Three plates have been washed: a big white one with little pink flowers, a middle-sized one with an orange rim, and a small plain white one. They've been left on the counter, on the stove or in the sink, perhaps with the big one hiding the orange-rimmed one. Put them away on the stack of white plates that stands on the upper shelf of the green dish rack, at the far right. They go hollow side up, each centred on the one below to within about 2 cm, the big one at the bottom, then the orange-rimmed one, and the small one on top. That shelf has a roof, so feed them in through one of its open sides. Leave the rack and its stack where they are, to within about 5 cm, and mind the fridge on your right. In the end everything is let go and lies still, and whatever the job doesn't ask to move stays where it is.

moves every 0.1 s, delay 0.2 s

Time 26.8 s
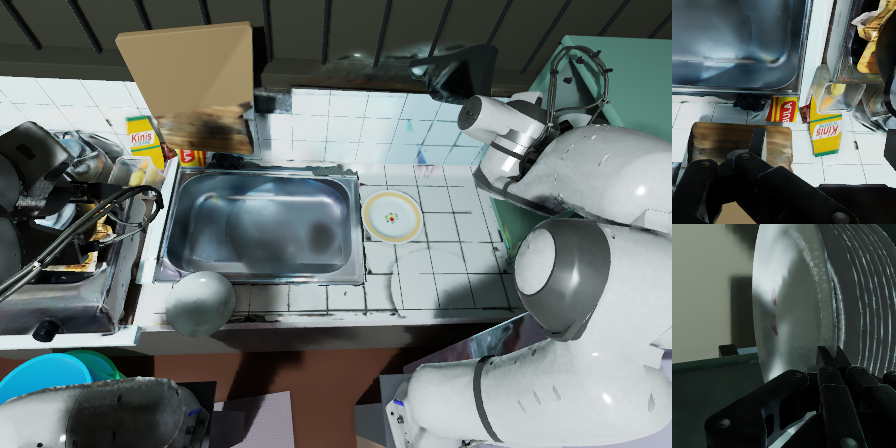C561 R659651394591540513461592491005e582574278 L406636337496585552400499494088e428598186

R503506508502500502495
R503505508503500502495
R503505507503500502495
R503505507503500502495
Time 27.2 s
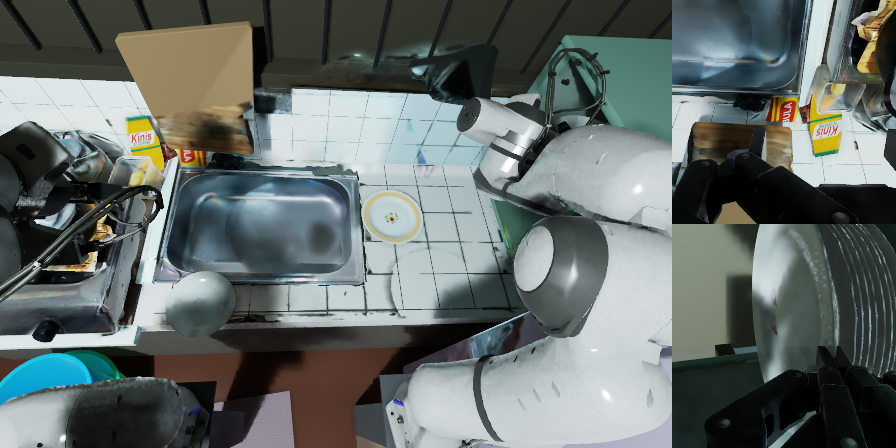C561 R659652394591540513461592490004e582574279 L406636337496585552400499494088e428598186

R503505507503500502495
R503505507503500502495
R503505507503500502495
R502505507503500502495
R502505505
R501504503
R500503501
R499502500
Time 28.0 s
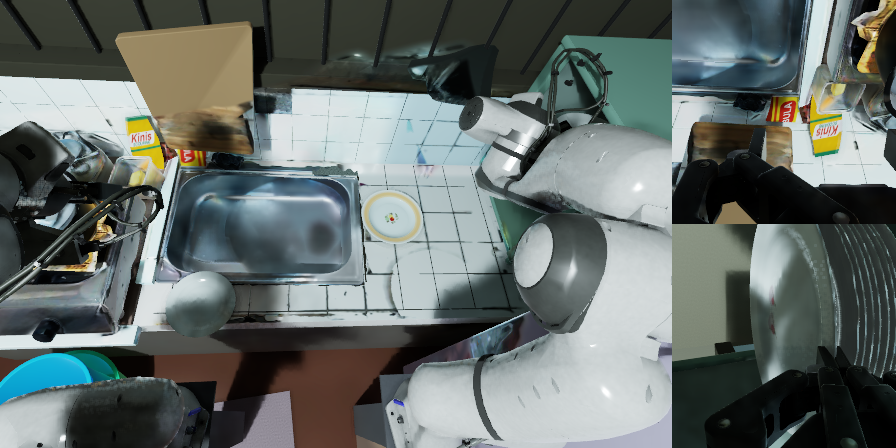C561 R660653396590540514460591492004e582575280 L406636337496585552400499494088e428598186

hold
hold
hold
hold
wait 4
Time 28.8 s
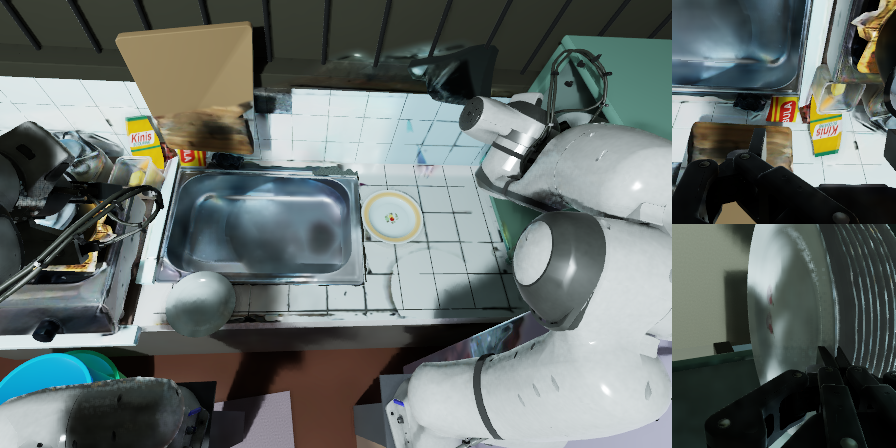C561 R660653396590541514460591493004e583575281 L406636337496585552400499494088e428598186

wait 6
R499500499499500502514
R499500499499500504500
R500499499498500508509
R500499499498500511500
R498499498497500514504
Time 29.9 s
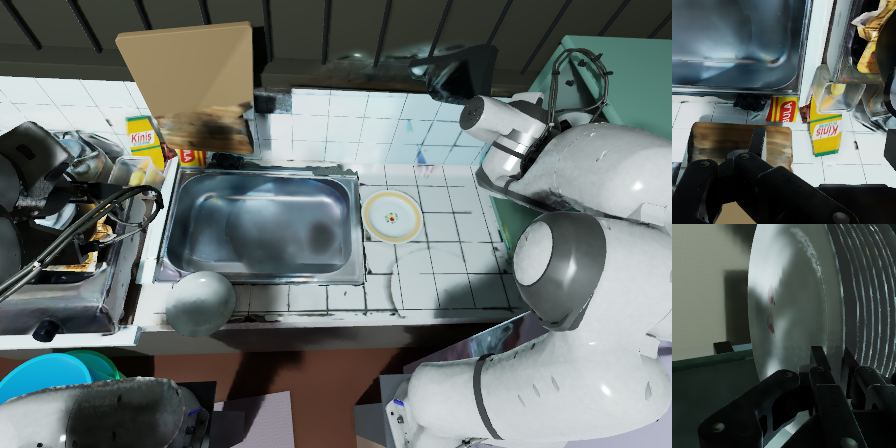C561 R660653396589542514458591493019e583575280 L406636337496585552400499494088e428598186

R498496498497500514507
R490496497497500515506
R483498496497499516500
R471493496498499512500
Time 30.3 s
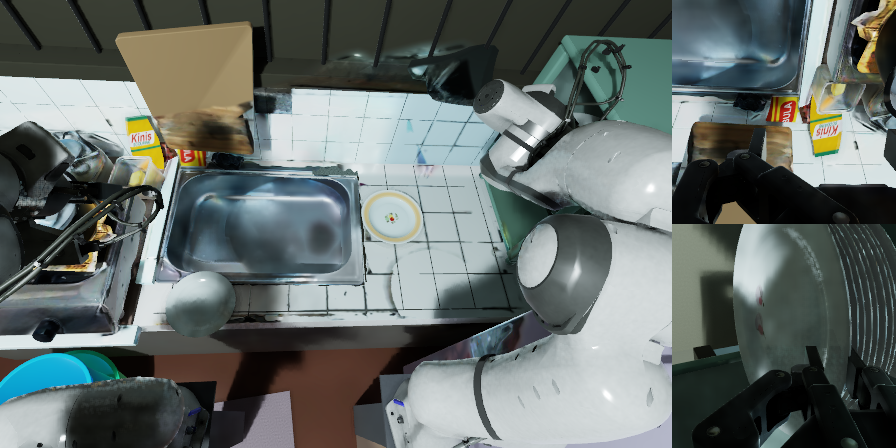C561 R659653396583555512446584491021e583574278 L406636337496585552400499494088e428598186

R462487495499499509500
R467489495499499505500
R463489490498501500504
R461489485498504496500
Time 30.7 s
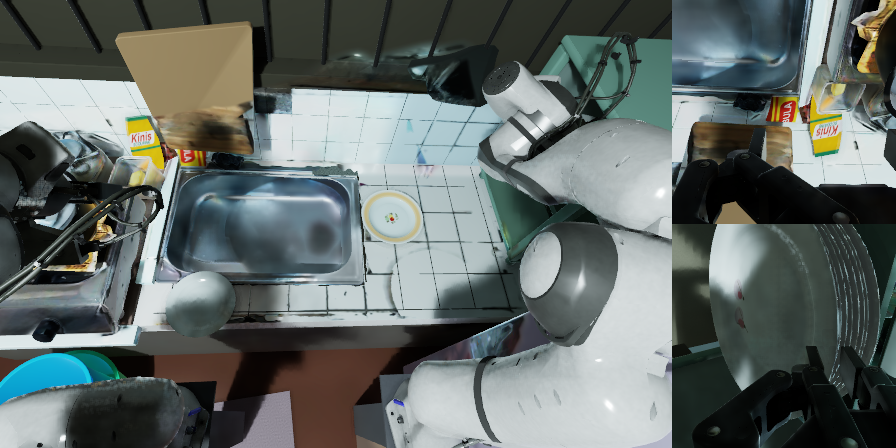C561 R651650397576563514438578490022e582573276 L406636337496585552400499494088e428598186

R460489483498506494500
R459487483499507492508
R464486483500507491508
R470486484500507490506
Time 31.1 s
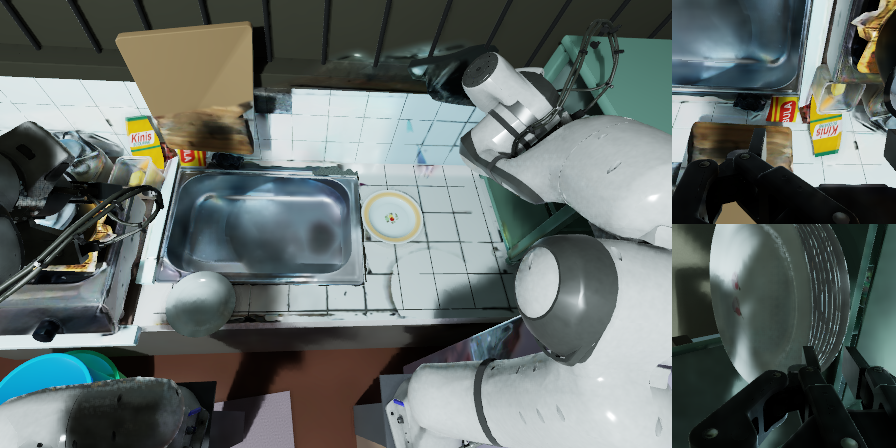C561 R641647396578561512440579491028e579572274 L406636337496585552400499494088e428598186

R477487486500506491500
R483488487500505491500
R490490489501504493500
R492491490501504494500
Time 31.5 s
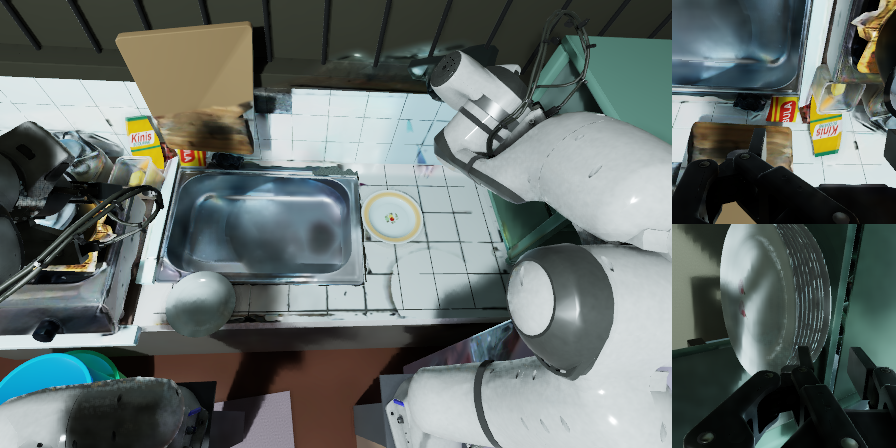C561 R631644394583555509446584493035e577572273 L406636337496585552400499494088e428598186

R493491490500504494500
R492491490500504494500
R491491491500504494500
R491491492500504494500
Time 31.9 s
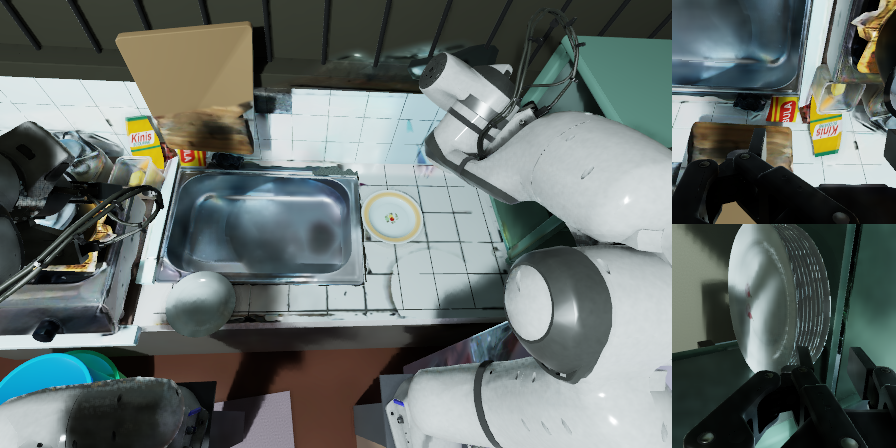C561 R628643393585552507449586495035e576572273 L406636337496585552400499494088e428598186

R492491493500504494500
R494492494501503495500
R497493496501503496500
R499494496500502497500
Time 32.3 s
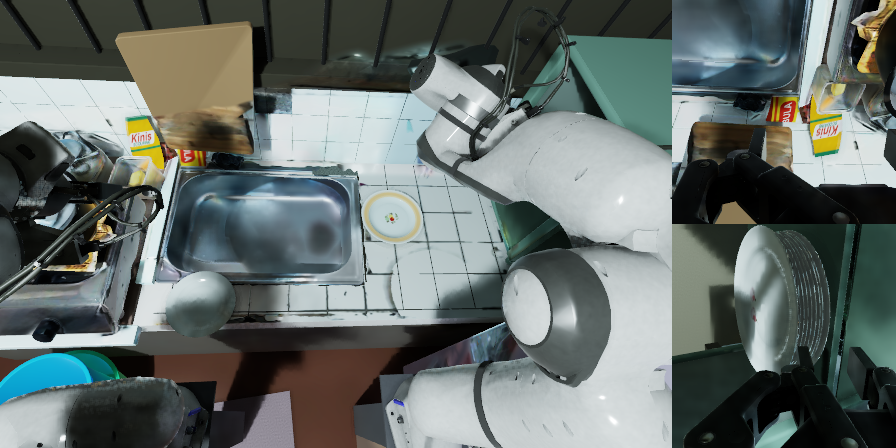C561 R626642392587550506451587496035e575572273 L406636337496585552400499494088e428598186

R501494496500502497500
R501494496500502497500
R501494496500502497500
R500496496500502498500
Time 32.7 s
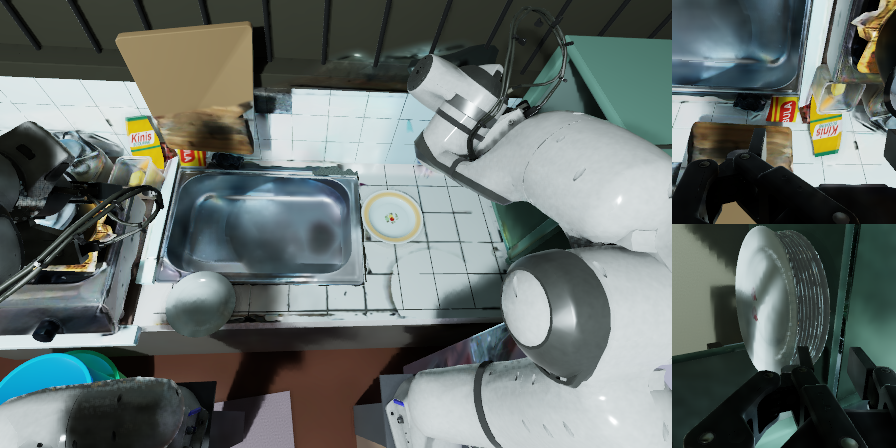C561 R625641392587549506451587496035e575572273 L406636337496585552400499494088e428598186

R500497497
hold
hold
hold
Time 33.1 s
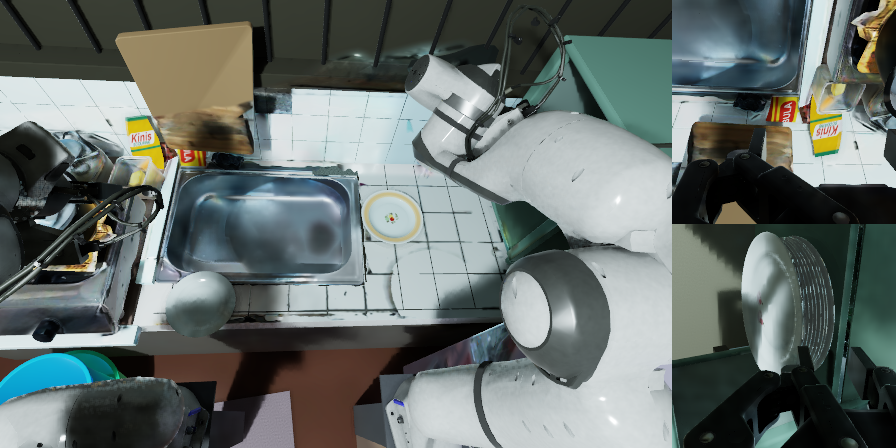C561 R625640391588547505453588497035e575572273 L406636337496585552400499494088e428598186

hold
hold
hold
hold
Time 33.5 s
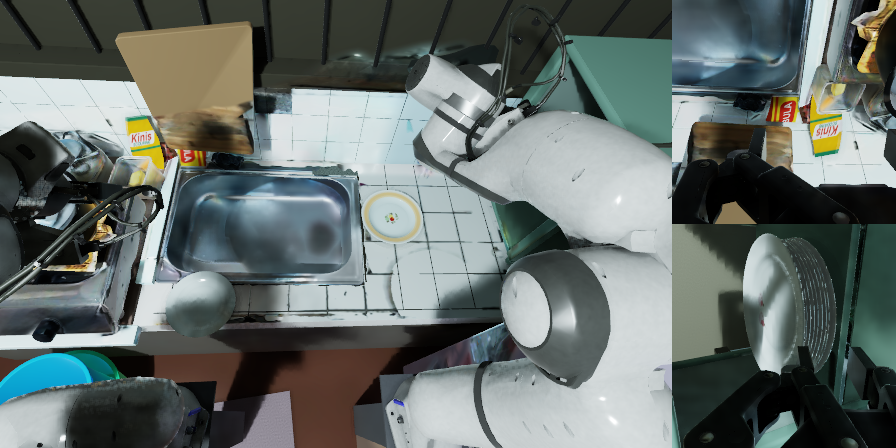C561 R625640390588547504453588497035e575572273 L406636337496585552400499494088e428598186

R493509498500497500500
R486517496500494500500
R478528492500491500500
R472536489500488500500
R469539486501486501500
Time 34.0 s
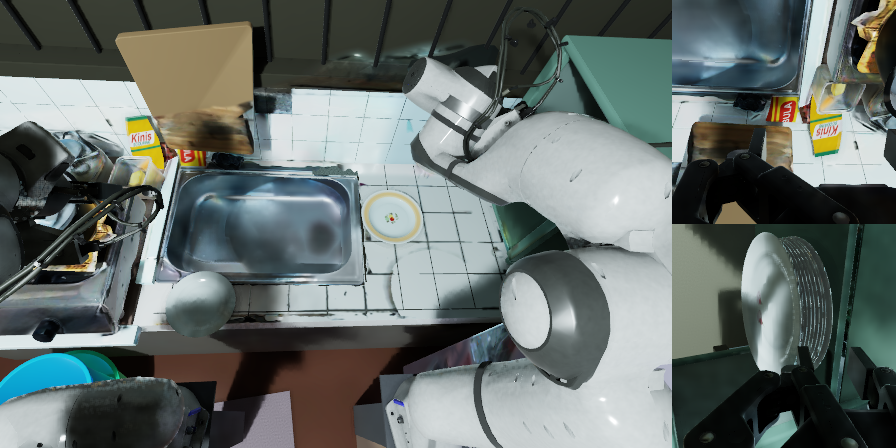C561 R623642390588546506454589496035e575572273 L406636337496585552400499494088e428598186

R477529487501488501500
R477528486501488501500
R476529485501487502500
R471535484501486502500
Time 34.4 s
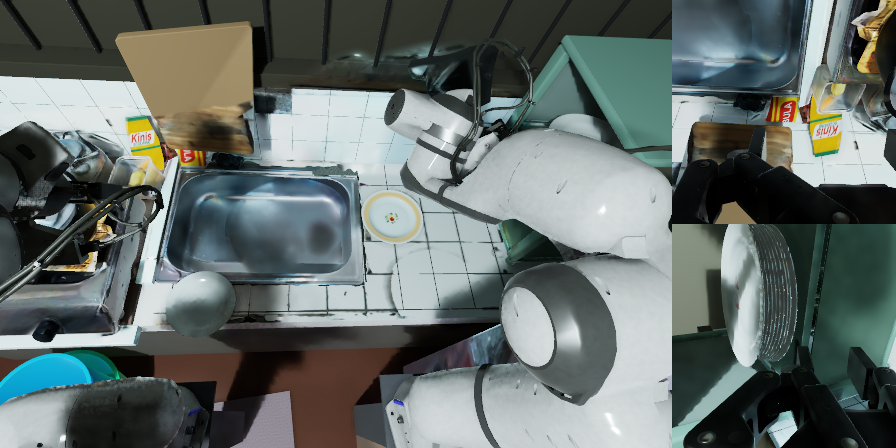C561 R616652388588546514455589491035e574572270 L406636337496585552400499494088e428598186

R477528486501489502500
R476529485501488502500
R474531486501487502500
R470535485501486502500
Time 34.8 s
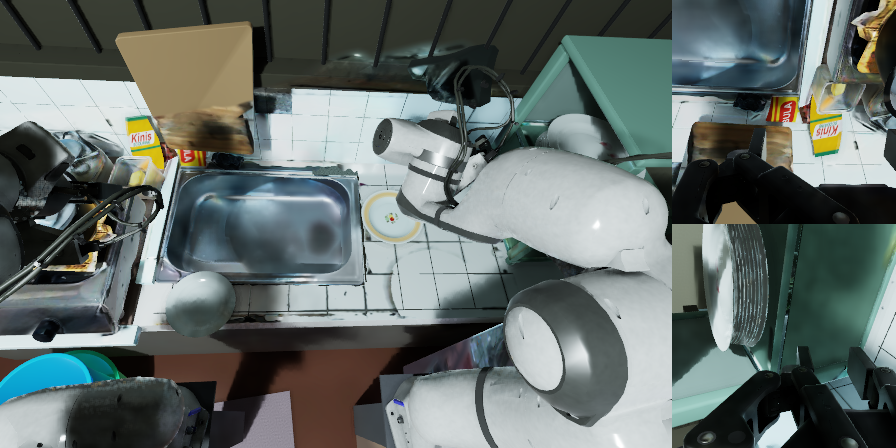C561 R608661385585546525457589486035e573571266 L406636337496585552400499494088e428598186

R477528486500489502500
R475529485500489502500
R474531486500488502500
R470536485500486502500
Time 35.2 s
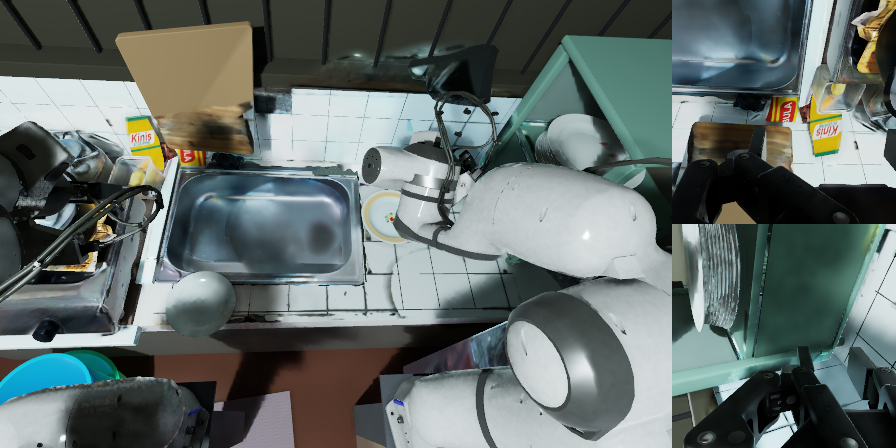C561 R602668382583546533458589482035e573571265 L406636337496585552400499494088e428598186

R477528486500489502500
R476530485500489502500
R474532486500489502500
R469537485500487502500
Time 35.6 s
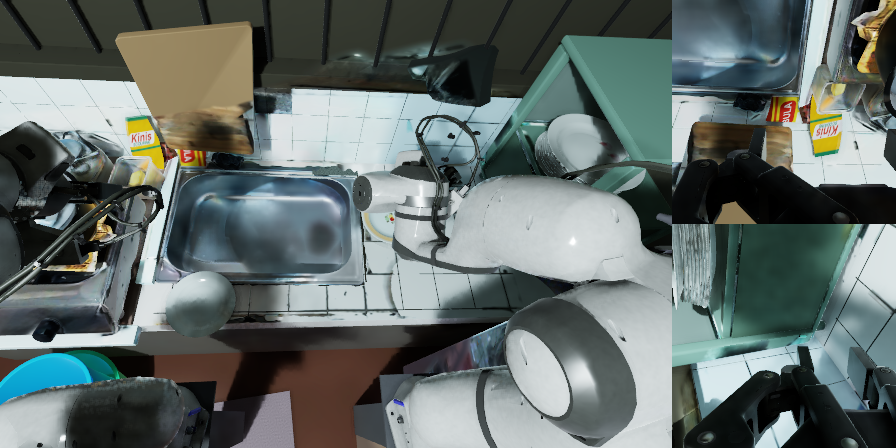C561 R595676380579545542461589477035e572571264 L406636337496585552400499494088e428598186

R476531487500490502500
R475534486499490503500
R473537487499489503500
R469541485499487503500
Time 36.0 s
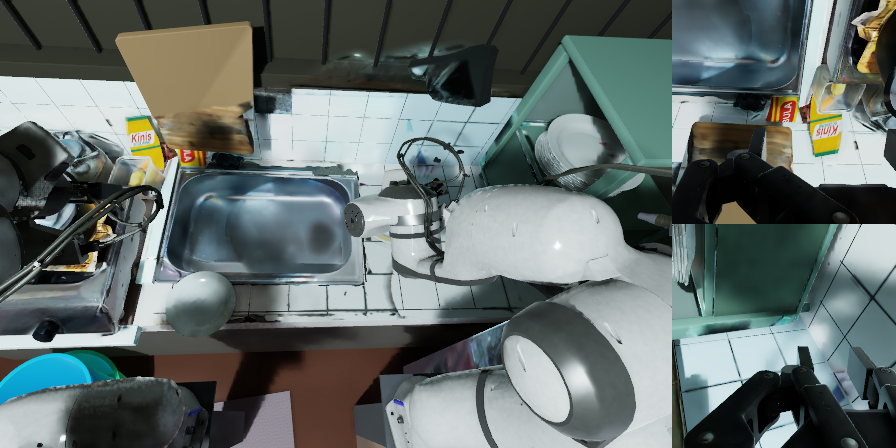C561 R587684376574544551464590474035e571571265 L406636337496585552400499494088e428598186

R476534487498490503500
R475536486498490503500
R473538486498489502500
R469543485498488502500
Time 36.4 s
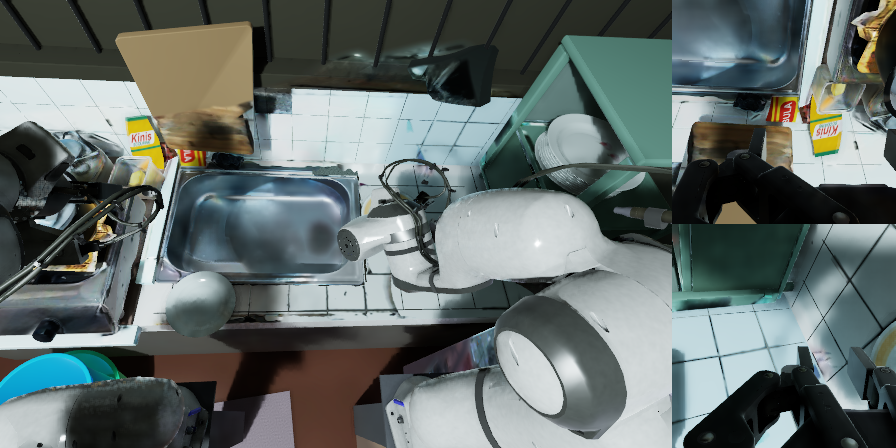C561 R581692374568544558467590471035e570571268 L406636337496585552400499494088e428598186

R476536486498491503500
R476537485498491502500
R475537485498490502500
R471541483498488502500
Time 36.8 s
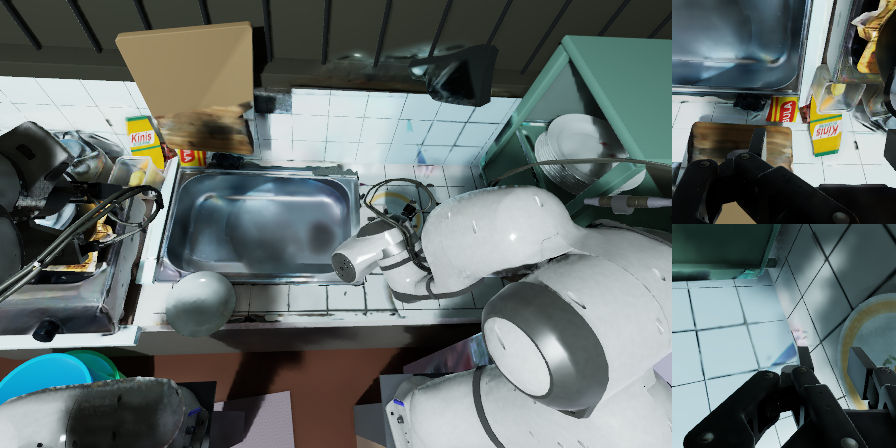C561 R572701371561545565470589467035e567573273 L406636337496585552400499494088e428598186

R478534485498491501500
R479533485498492501500
R480531486499492500500
R480530487499492500500
